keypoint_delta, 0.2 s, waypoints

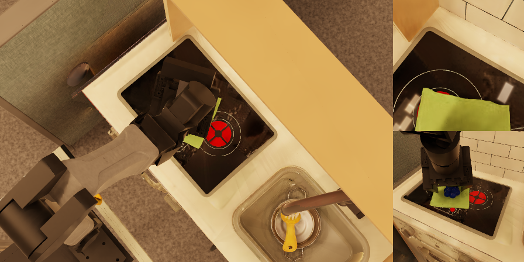R -32 1264 254, 19 79 59, 95 0 -30, 67. Camera 1344, -1 99 17, 100 1 0

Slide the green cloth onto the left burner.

R488502536509505493498507486
